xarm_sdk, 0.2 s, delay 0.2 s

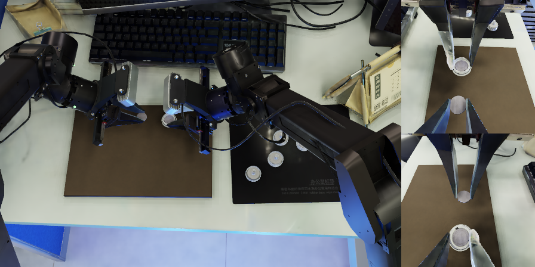R 383 76 76, -1 83 -56, 100 1 -1, 24. L 385 148 82, -2 -78 -63, -100 -2 5, 19. Camera 23 -9 861, 38 4 -92, 3 -100 -3
right.set_servo_cartesian([382.6, 76.1, 75.8, -179.0, -55.7, 89.7])
right.set_gripper_position(233)
left.set_servo_cartesian([385.3, 147.8, 82.1, 175.2, -50.8, -85.4])
left.set_gripper_position(181)

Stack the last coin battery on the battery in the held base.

right.set_servo_cartesian([382.4, 76.0, 75.7, -179.0, -55.6, 89.7])
right.set_gripper_position(130)
left.set_servo_cartesian([385.2, 127.6, 98.3, 177.7, -55.2, -87.7])
left.set_gripper_position(111)
